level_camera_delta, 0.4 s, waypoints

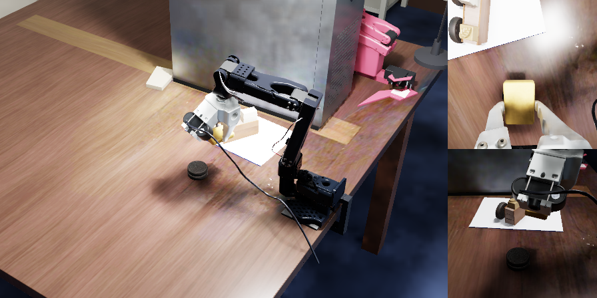R -6 724 981, -3 99 10, 60 10 -80, 33. Camera 833, 0 62 79, 100 0 0

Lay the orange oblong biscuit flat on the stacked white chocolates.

R540490607510517501494
